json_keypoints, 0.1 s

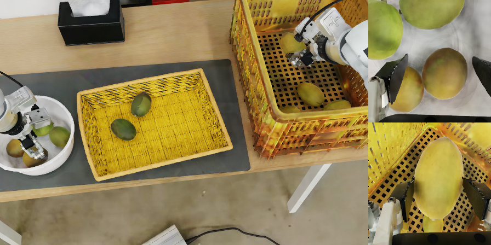R 759 -375 231, 63 12 -76, 53 -79 32, 58. L 641 341 55, 5 -7 -100, -88 -47 -1, 73. Camera 170 -6 1003, 47 -6 -88, -12 -99 0
{"right": {"points": [683.3, -389.4, 323.0, 738.6, -344.2, 219.0, 780.1, -405.8, 243.7]}, "left": {"points": [635.4, 349.7, 174.1, 600.1, 318.8, 54.2, 682.5, 362.6, 55.0]}}

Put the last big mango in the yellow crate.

{"right": {"points": [696.3, -383.2, 257.6, 743.1, -343.5, 148.6, 782.0, -399.9, 168.0]}, "left": {"points": [633.3, 351.9, 230.4, 598.0, 320.9, 110.4, 680.9, 365.1, 111.4]}}
